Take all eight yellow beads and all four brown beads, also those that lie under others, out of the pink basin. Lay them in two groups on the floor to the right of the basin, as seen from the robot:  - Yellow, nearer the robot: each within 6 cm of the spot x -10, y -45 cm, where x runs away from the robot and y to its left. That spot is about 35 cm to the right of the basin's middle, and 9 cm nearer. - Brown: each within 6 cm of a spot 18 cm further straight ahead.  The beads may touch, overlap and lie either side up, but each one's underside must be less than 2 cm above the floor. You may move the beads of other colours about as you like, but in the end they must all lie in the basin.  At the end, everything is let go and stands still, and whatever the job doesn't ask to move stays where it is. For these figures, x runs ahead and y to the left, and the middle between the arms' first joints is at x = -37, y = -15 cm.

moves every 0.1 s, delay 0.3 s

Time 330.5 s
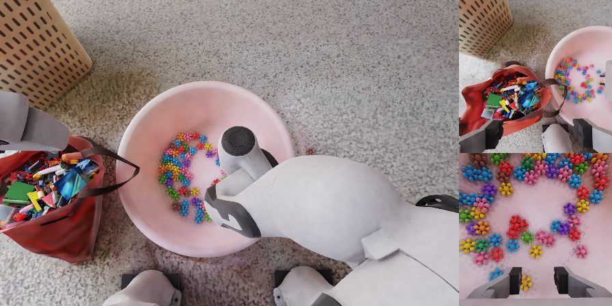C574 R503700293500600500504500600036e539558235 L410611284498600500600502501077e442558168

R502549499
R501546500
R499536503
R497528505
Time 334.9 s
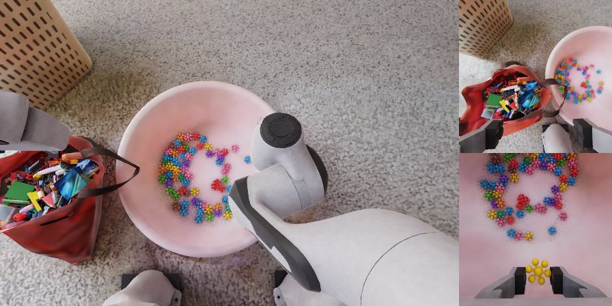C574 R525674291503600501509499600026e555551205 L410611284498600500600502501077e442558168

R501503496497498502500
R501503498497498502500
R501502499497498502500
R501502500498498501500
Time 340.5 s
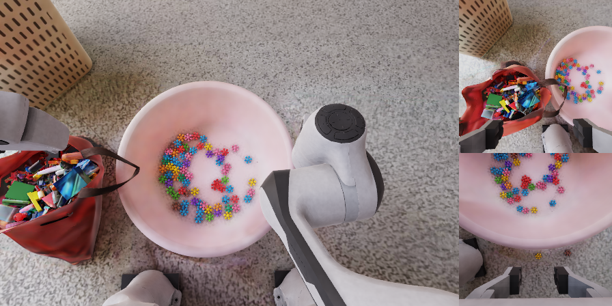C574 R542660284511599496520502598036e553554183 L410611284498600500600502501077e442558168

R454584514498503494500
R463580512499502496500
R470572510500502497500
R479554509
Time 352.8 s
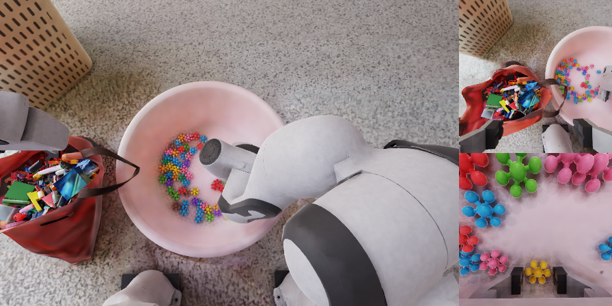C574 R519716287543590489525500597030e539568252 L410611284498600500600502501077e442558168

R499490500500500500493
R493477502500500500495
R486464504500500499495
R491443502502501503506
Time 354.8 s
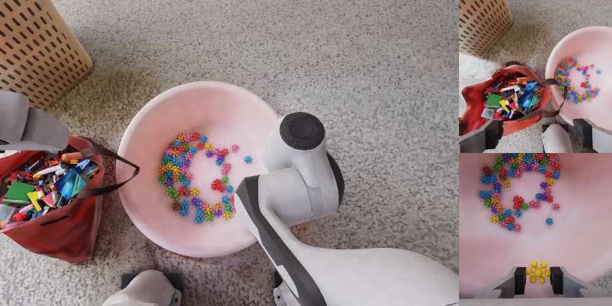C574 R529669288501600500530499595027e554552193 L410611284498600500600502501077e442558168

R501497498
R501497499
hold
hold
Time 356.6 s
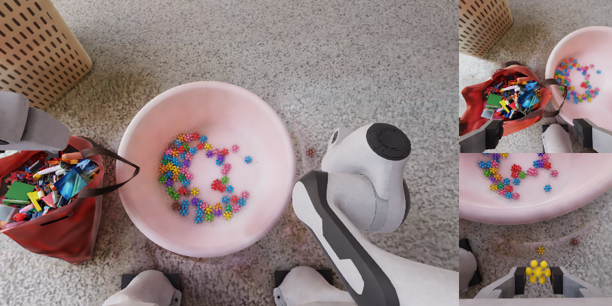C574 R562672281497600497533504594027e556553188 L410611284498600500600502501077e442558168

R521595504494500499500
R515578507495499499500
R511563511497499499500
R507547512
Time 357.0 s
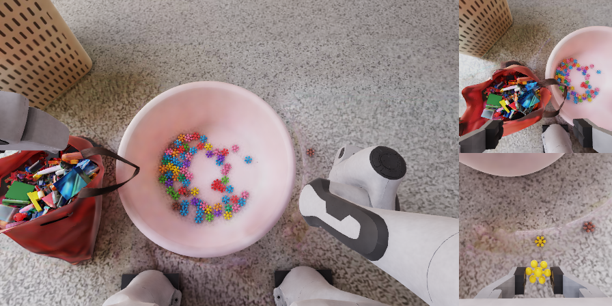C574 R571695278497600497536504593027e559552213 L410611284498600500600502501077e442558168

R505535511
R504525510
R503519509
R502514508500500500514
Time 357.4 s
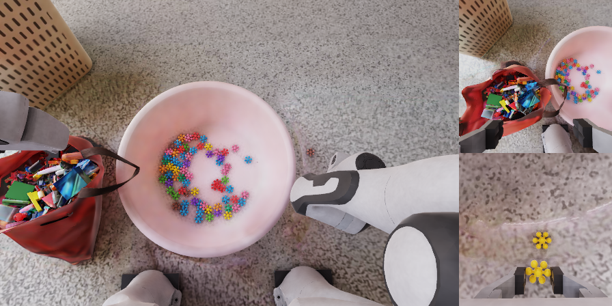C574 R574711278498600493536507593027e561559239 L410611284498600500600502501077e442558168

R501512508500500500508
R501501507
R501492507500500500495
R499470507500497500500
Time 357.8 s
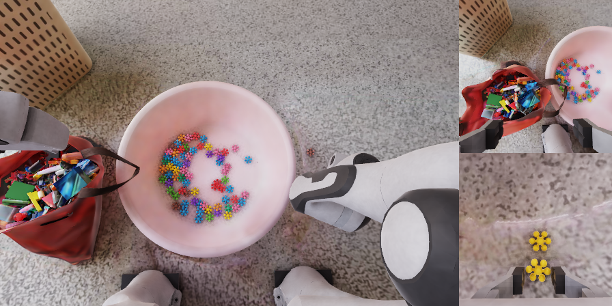C574 R574714278498600493536508593034e562561244 L410611284498600500600502501077e442558168

R497449507501495500500
R490426507502489500500
R484410504503486499500
R474404499504482499500
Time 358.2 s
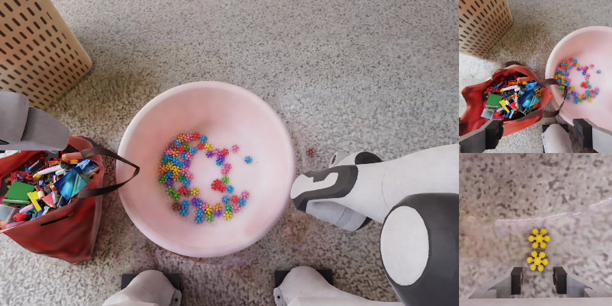C574 R575712279498600492534509594033e562559239 L410611284498600500600502501077e442558168

R468404495504480498500
R456415494505477498500
R446425495505474498500e509516400
R434447497505471498500e515516435
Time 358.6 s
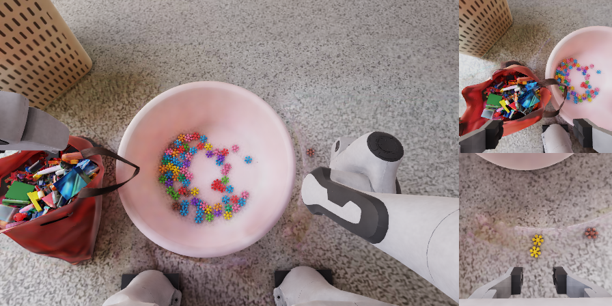C574 R571689282498600491519509598033e560552211 L410611284498600500600502501077e442558168

R425465499504470498500
R420487501503470498500
R417503502502471499500
R417517504501473499500
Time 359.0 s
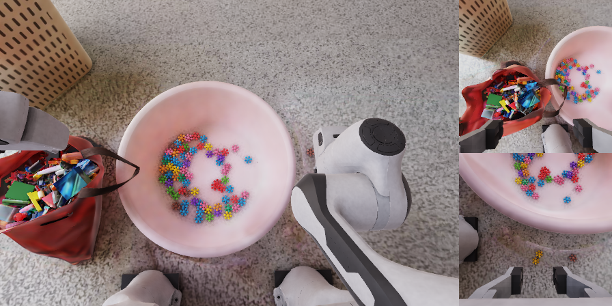C574 R553666280499600495493505600033e562554182 L410611284498600500600502501077e442558168

R417526509501474500500
R418537512501476499500
R418545515500478499500
R418553517499482498500
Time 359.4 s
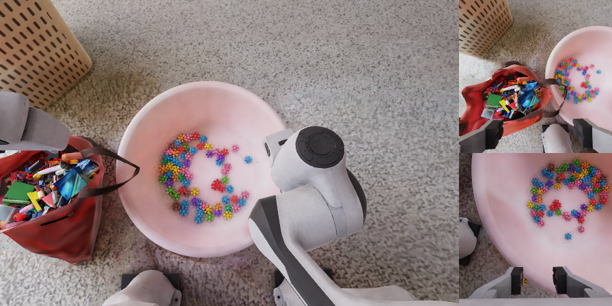C574 R528664278499600499464501593033e566555182 L410611284498600500600502501077e442558168

R418558517498485498500
R418563517498491498500
R417566516498496498500
R425564514
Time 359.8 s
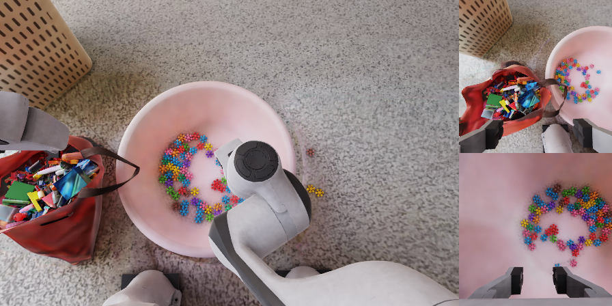C574 R505673277498600501443498582033e558552199 L410611284498600500600502501077e442558168

R433560513
R448549512
R460539511
R473526510
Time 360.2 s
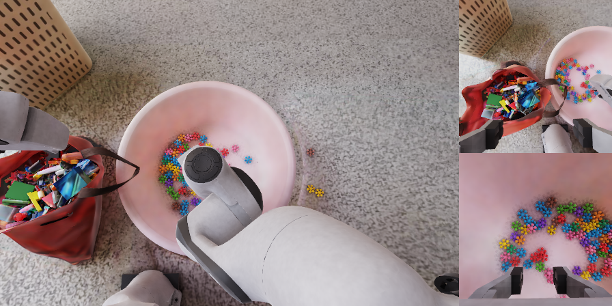C574 R484688278499600500438500578033e541554220 L410611284498600500600502501077e442558168

R483517509
R488511507
R491509506
R492509505
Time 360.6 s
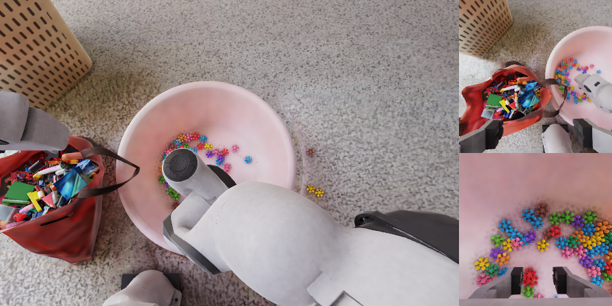C574 R475697279500600498438502578033e531559230 L410611284498600500600502501077e442558168

R492509505
R493509504
R494508503
R496506502
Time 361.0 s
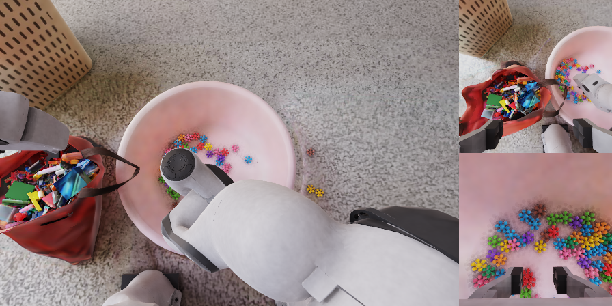C574 R474698280500600499438501579033e529560232 L410611284498600500600502501077e442558168

R498503501
hold
R501497500
R501497500
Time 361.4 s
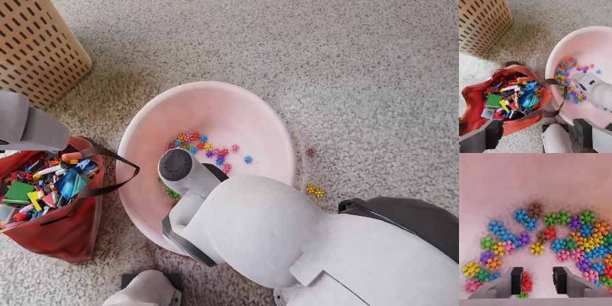C574 R472700281500600499439501579033e528561234 L410611284498600500600502501077e442558168

R502497500
R502497500
R502497500
R502497500
R502497500
R502497499
R504508499497506505496
R507519499494512510500
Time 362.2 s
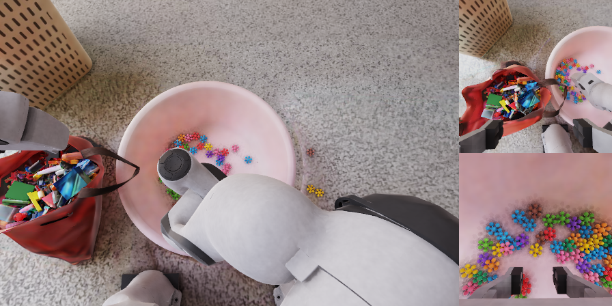C574 R472701281500600499439501579033e527561234 L410611284498600500600502501077e442558168

R506532498493513511500
R505543498493510510507
R502545497495506506500
R498542496496502504500
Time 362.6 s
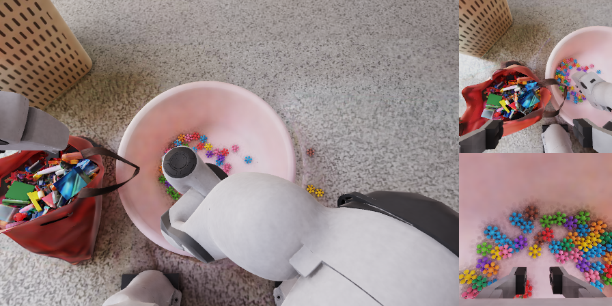C574 R472701281495600497445499583027e528562236 L410611284498600500600502501077e442558168

R496533497497500502500
R494525499
R494518501
R495514502
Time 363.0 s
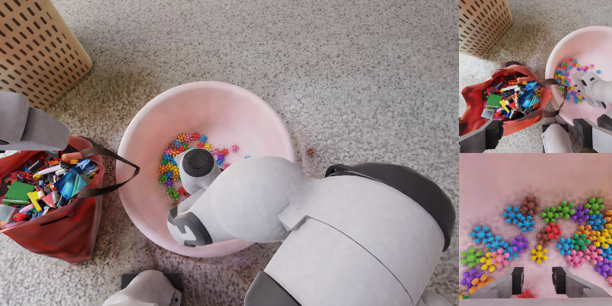C574 R474712280489599494451500587031e527567244 L410611284498600500600502501077e442558168

R496512501
R496511501
R497510501
R497510501
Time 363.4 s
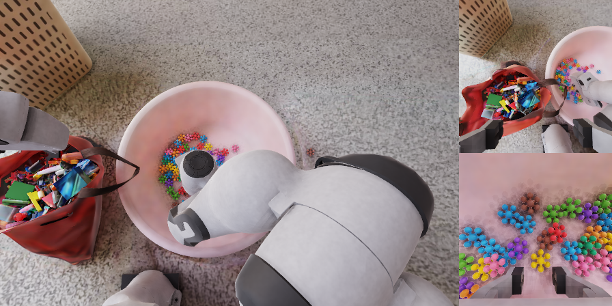C574 R473714280488599493451500587031e525569247 L410611284498600500600502501077e442558168

R497510501
R497510500
R497508500
R498505500
hold
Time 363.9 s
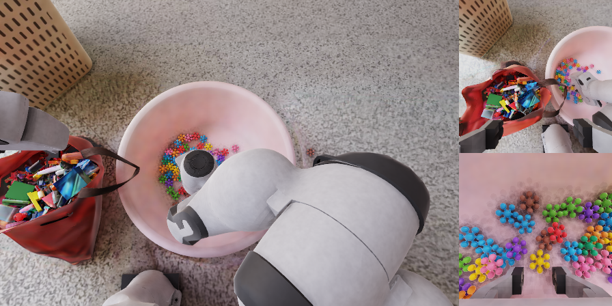C574 R473715280488599492451501587031e525570248 L410611284498600500600502501077e442558168

hold
R501497501
R502497501
R502497500
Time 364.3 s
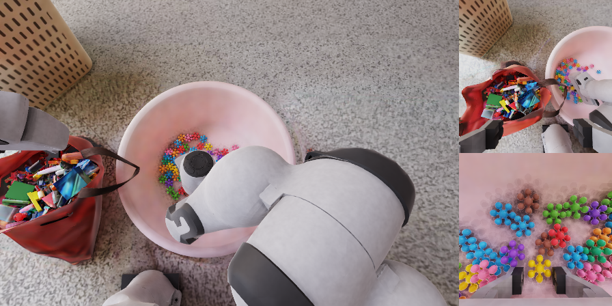C574 R472717280487599492450501587031e523572249 L410611284498600500600502501077e442558168

R502497500
R501497499
R501497499
R501497499
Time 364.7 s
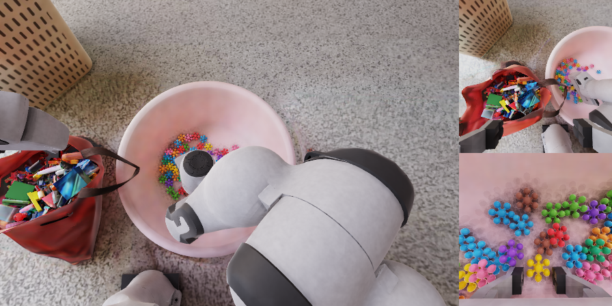C574 R472717280487599492450501587031e523572249 L410611284498600500600502501077e442558168

R501497499
R501497499501500500495
R501497499501500500495
R502498499500500500493
R502499498500501500493
R503493498500501500495
R503487498500501500493
R507471500501500499495
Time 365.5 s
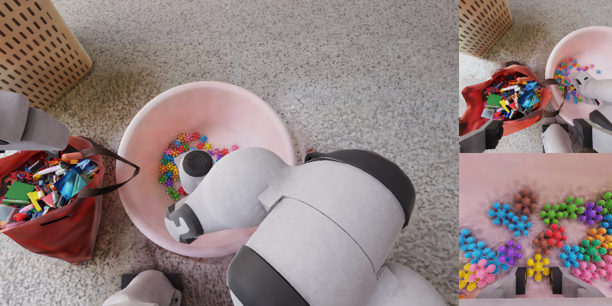C574 R472717281487599492450500587024e523571249 L410611284498600500600502501077e442558168

R510456501501500498495
R530443497502499496506
R549434494503497494500
R569434490504495491500
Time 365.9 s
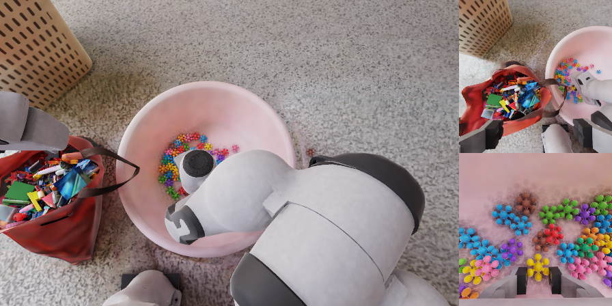C574 R472712281487599494450499587023e526567244 L410611284498600500600502501077e442558168

R582436487505492490500
R587440486504489490500
R588443485504488491500
R587445485503487493500
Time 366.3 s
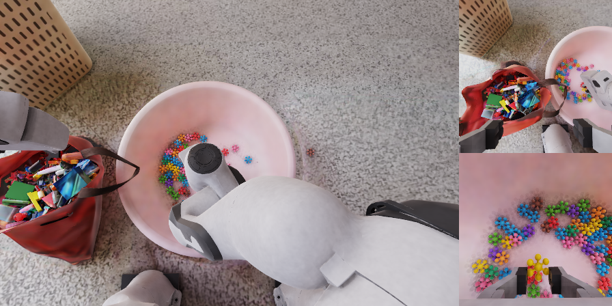C574 R483696281492600496448499585023e535558230 L410611284498600500600502501077e442558168

R587446486503488495500
R575453488503490497500
R564460490503493498500
R542475493503495498500
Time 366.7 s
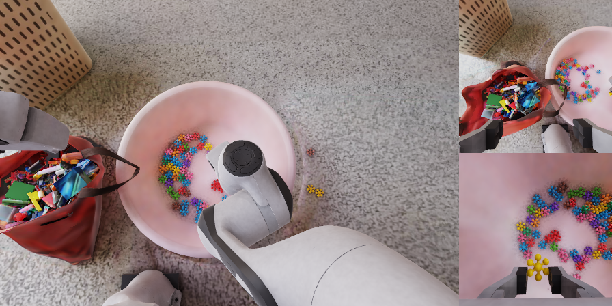C574 R506680278498600498439501579023e551551205 L410611284498600500600502501077e442558168

R526487496502497497500
R516496499501498496500
R512501501500499495500
R511502503499499495500
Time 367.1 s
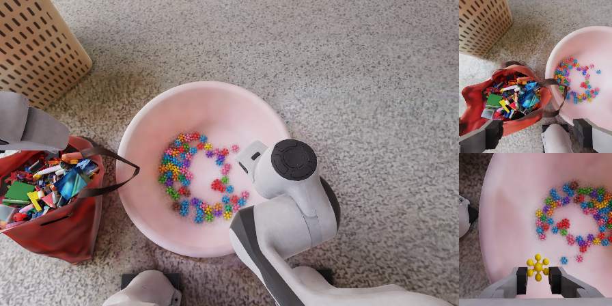C574 R522668275496600500433497575023e563554184 L410611284498600500600502501077e442558168

R510501504500499495500
R509501504500500496500
R505500503
R502500502
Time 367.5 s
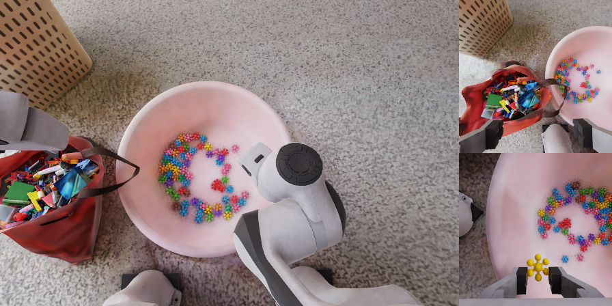C574 R523668274498600500433498574023e564555181 L410611284498600500600502501077e442558168

hold
R498500502
R498500502
R498500502
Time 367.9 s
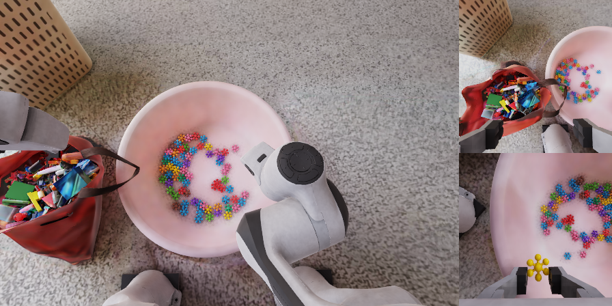C574 R526668275500600501432500574023e563555181 L410611284498600500600502501077e442558168

R499500502
hold
hold
hold
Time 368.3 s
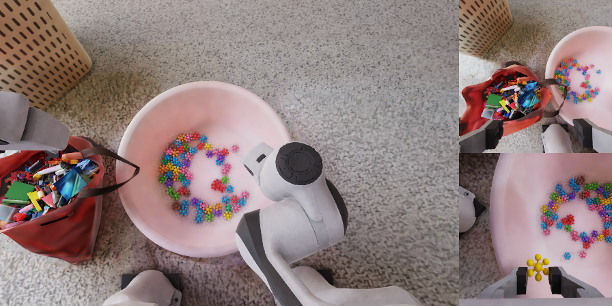C574 R525668275500600501432500574023e563555181 L410611284498600500600502501077e442558168

hold
hold
hold
hold
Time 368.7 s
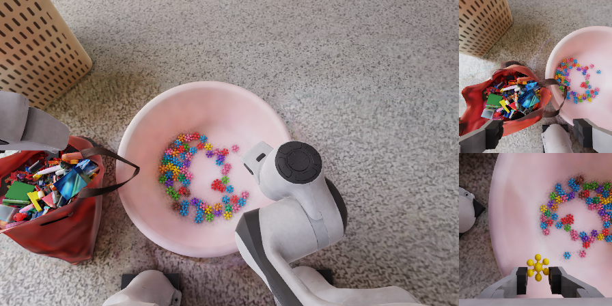C574 R525668275501600501433500574023e563555181 L410611284498600500600502501077e442558168

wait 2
R515495499500500499500
R530492497500500498500
R557487499500499496500
R577481499500498496500
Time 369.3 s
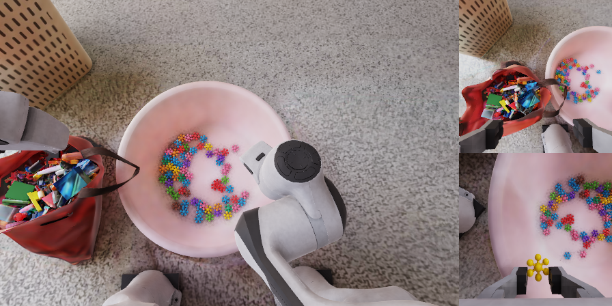C574 R526668275501600500433501574023e562555181 L410611284498600500600502501077e442558168

R589480504499496496500
R593482508497496497500
R582505508495495499500
R571529507493495501500
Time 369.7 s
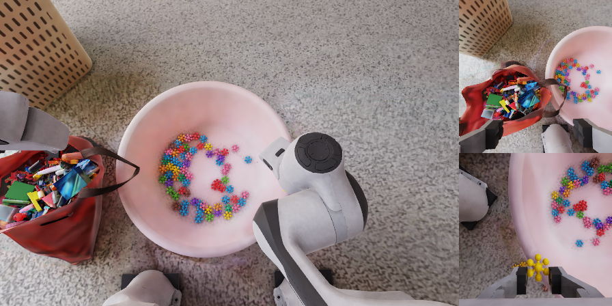C574 R541667277508600497433507574023e562555179 L410611284498600500600502501077e442558168

R548559499493495504500
R531582494493495506500
R515597488495495509500
R507603481496495511500
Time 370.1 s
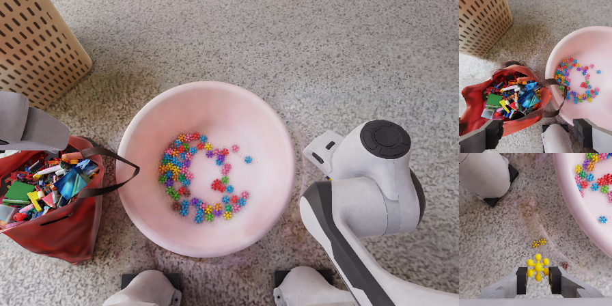C574 R567667279511599494432512573023e560555181 L410611284498600500600502501077e442558168

R502594479498496512500
R499581481500497511500
R498562486501497507500
R497549490503497505500e494528578
